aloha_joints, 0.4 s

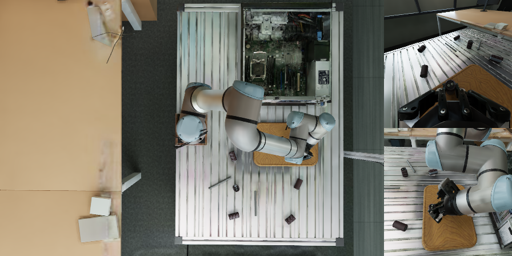R joints 78 -63 109 -119 -128 299, 486 -133 55, -33 -55 -77, -83 56 -5, 29. Camera 52 -37 2010, -2 2 -100, 100 1 -2
[1.362, -1.106, 1.902, -2.081, -2.229, 5.213, 0.33]

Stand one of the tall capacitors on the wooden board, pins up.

[1.360, -1.105, 1.907, -2.088, -2.229, 5.210, 0.50]
